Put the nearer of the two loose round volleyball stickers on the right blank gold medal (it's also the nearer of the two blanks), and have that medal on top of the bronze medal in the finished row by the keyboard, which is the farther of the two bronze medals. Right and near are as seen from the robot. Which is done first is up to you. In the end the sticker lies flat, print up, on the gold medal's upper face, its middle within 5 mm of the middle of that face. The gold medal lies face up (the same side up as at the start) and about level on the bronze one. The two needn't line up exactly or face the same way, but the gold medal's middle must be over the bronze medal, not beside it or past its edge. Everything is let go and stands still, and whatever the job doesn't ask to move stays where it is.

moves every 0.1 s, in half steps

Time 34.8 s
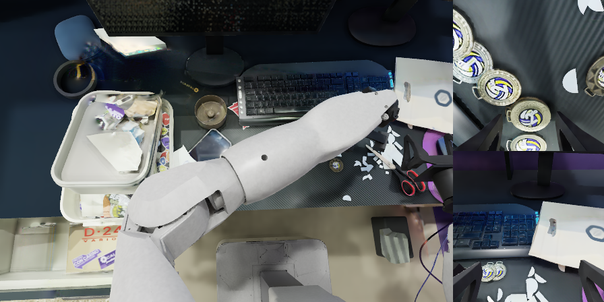C576 R615649296496533594600500504089e614643137 L572680302499600501463501407049e479618249

L498440502500500500512
L498416506502500500512
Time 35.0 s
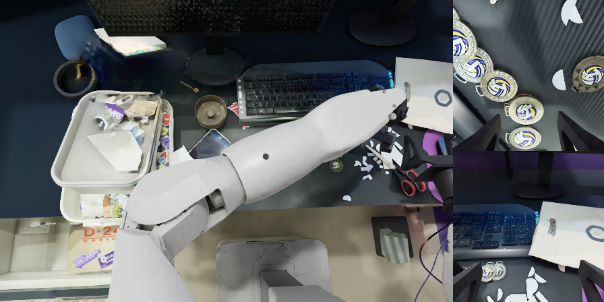C576 R615649296496533594600500504089e614643137 L573677301499600500463500407052e479617250

L497438512502500498508
L493472514
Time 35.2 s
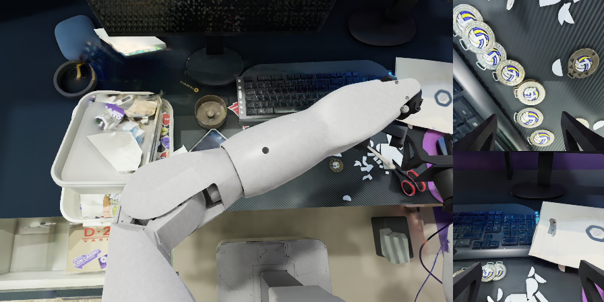C576 R615649296496533594600500504089e614643137 L574667303501600502462502407059e477614253

L494500504e494490506
L492510496e494494504
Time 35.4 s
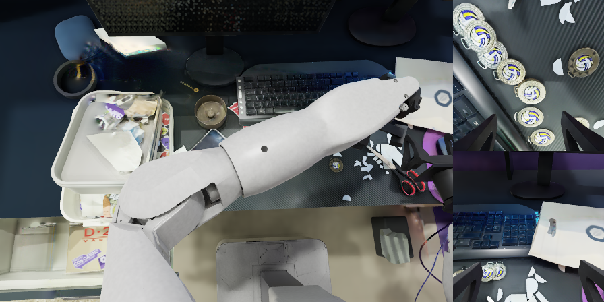C576 R615649296496533594600500504089e614643137 L574668302501600501462501408059e477613253

L494504500
L496496508
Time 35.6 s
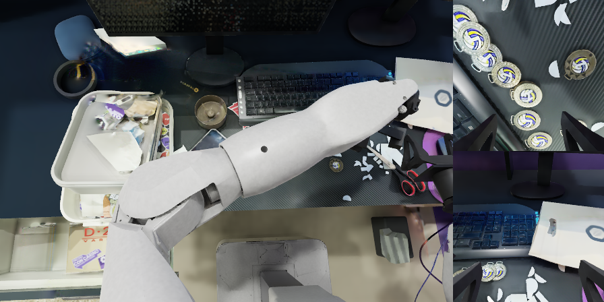C576 R615649296496533594600500504089e614643137 L574668302501600500462501407059e477613253

L496498504
hold
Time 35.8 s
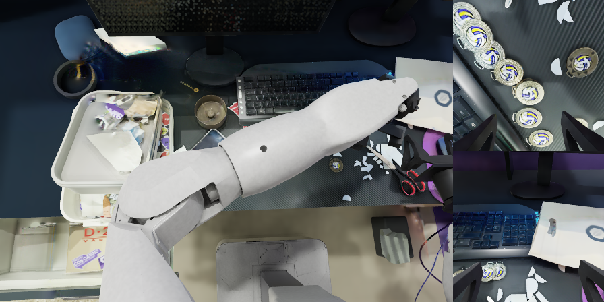C576 R615649296496533594600500504089e614643137 L573668302501600501462501407059e477613253

hold
hold
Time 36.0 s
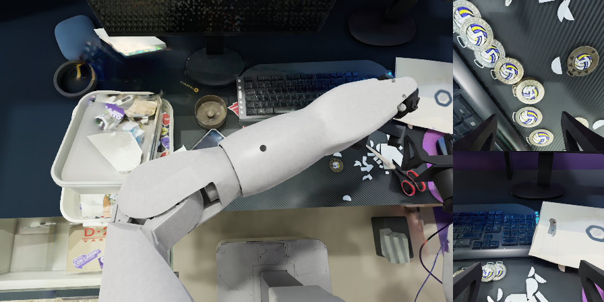C576 R615649296496533594600500504089e614643137 L573668302501600501462501407059e477613253

hold
hold
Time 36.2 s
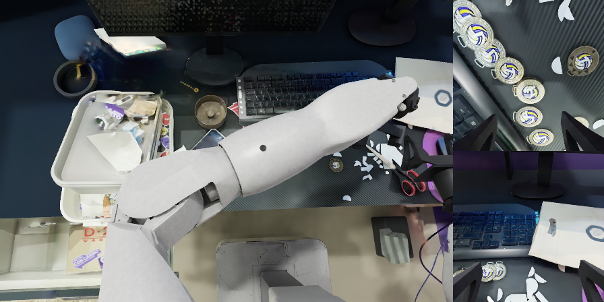C576 R615649296496533594600500504089e614643137 L573668302501600501463501407059e477613253

hold
hold
